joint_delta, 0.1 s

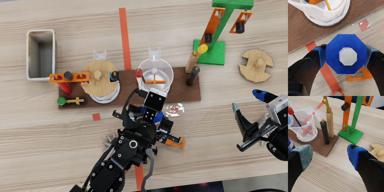R joints -30 90 -35 103 68 -4 39, 246 -253 192, 84 36 -40, 40 -92 1, 48. L joints -11 -2 49 77 -12 17 48, 270 -60 56, 48 -31 -82, -53 -85 1, 44. Camera 132 -15 817, 24 -4 -97, -15 -99 0

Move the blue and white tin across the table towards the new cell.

R500500500500500500500503 L488506512438474497450456
